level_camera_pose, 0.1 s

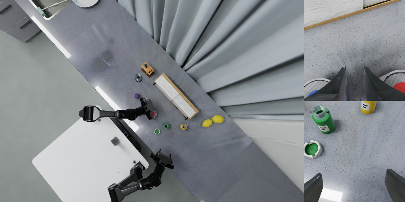R 88 1158 -245, 33 74 58, 87 0 -49, 69. L 0 1240 82, 60 75 29, 41 2 -91, 20. Camera 1299, 0 100 10, 100 0 0
R522790189533574558587500451069 L500810270560575529541502409020

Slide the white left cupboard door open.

R522790189533574558587500451070 L502800280566568532544499410030
